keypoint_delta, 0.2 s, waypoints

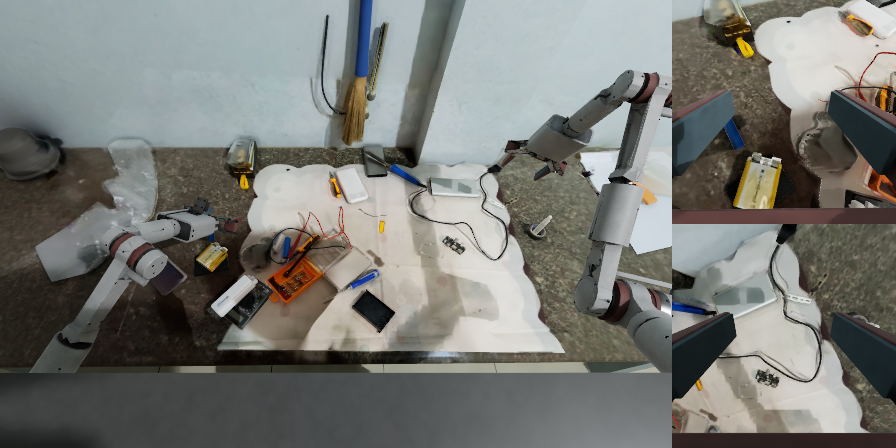R 473 609 570, 0 95 30, 90 13 -43, 78. L -282 674 475, 24 71 66, 94 0 -34, 78. Base. Head 0 56. Camera 806, 0 83 55, 100 0 0

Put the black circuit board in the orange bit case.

R480531492500504497501503477 L500500500496500502504500498 B500500499 E500500
